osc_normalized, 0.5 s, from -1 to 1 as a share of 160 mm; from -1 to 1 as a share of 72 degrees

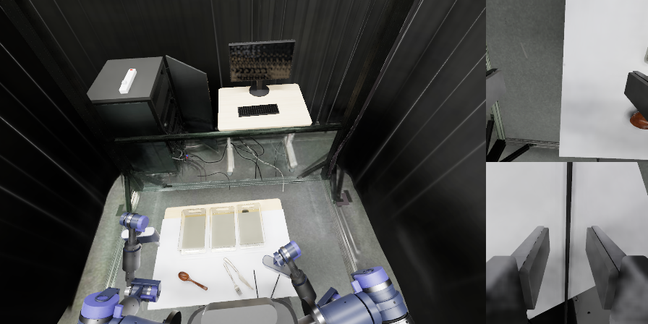R 235 -198 81, 7 -12 -99, -49 -87 7, 25. L 412 486 148, -2 1 -100, 3 -100 -1, 90. Camera -58 -16 1354, 64 -3 -77, -8 -100 -3

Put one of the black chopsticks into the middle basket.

[-0.165, 0.058, -0.149, 0.028, -0.016, -0.010, 0.46, 0.000, 0.000, 0.000, 0.000, 0.000, 0.000, -0.99]
